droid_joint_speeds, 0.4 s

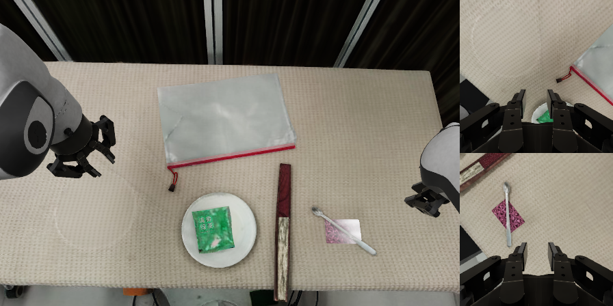R joints -33 -17 8 -152 12 132 -133, 361 -399 189, 1 13 -99, 81 -59 -7, 28. L joints -4 -17 4 -146 -8 123 -91, 396 229 223, -11 -13 -98, 78 -62 0, 28. Camera 188 -16 860, 35 -1 -94, 3 -100 2

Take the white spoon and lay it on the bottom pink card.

[0.00, 0.00, -0.01, 0.00, 0.00, 0.00, 0.00, 0.67, 0.00, 0.00, 0.00, 0.00, 0.00, 0.00, 0.00, 0.67]
